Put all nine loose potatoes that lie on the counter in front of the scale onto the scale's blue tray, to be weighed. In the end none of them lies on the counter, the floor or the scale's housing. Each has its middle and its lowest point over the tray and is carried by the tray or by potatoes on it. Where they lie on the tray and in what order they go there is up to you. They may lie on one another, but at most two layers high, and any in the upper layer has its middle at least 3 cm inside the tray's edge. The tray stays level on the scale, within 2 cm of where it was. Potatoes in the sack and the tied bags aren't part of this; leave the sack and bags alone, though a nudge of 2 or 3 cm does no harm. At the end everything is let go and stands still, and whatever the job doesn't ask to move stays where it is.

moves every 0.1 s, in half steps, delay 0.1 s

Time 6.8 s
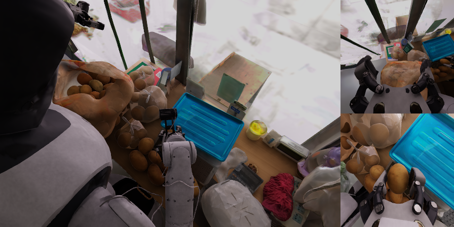C558 R500701354489573567599508507058e504680233 L432622429565557551561501421121e333632373

R511478573502524499490
R510478571502522499490e503506580
R509494567501522502490e503502567
R511508557502522499490
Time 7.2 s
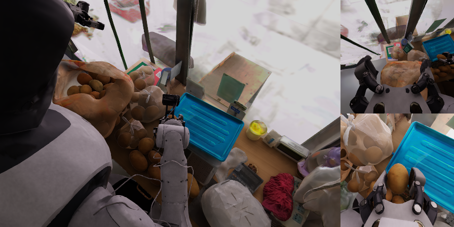C558 R504699368501573568599508489058e502682246 L432622429565557551561501421121e333632373

R504514547500518500490
R497506527500508500490
R498510515
R499518511
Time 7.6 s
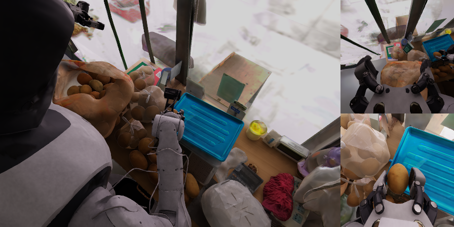C558 R505701374507573568598508481058e500683253 L432622429565557551561501421121e333632373

R499522508
R497518505
R495514504
R497512505e507498499
